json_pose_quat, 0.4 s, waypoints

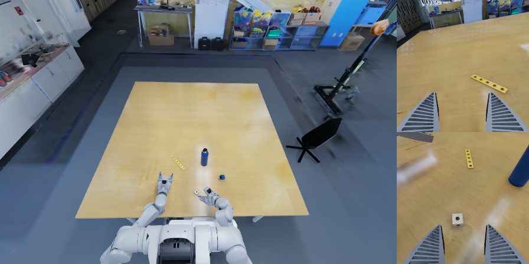R 362 -131 107, 52 37 -77, 63 -77 5, 76. L 507 166 144, 88 4 -47, -5 -98 -17, 89. Camera -91 -61 1401, 64 -3 -77, -1 -100 2
{"right": {"position": [0.362, -0.131, 0.107], "rotation": [0.090, -0.883, -0.323, -0.327], "gripper": 0.076}, "left": {"position": [0.507, 0.166, 0.144], "rotation": [0.060, -0.856, 0.064, -0.510], "gripper": 0.089}}

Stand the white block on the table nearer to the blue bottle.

{"right": {"position": [0.372, -0.111, 0.076], "rotation": [0.114, -0.883, -0.358, -0.281]}, "left": {"position": [0.603, 0.088, 0.087], "rotation": [0.065, -0.916, -0.115, -0.378], "gripper": 0.086}}
